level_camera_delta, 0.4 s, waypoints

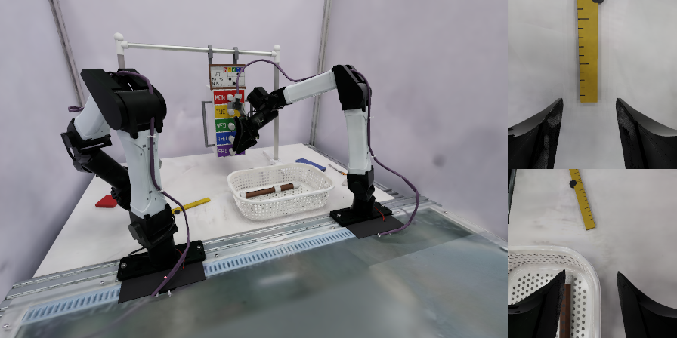R -62 277 820, -79 48 -38, -35 15 92, 51. L -347 394 610, 46 82 34, 60 -1 -80, 51. Camera 456, 0 40 91, 100 0 0

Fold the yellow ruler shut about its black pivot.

R506502485499483496501 L501500499500500500501
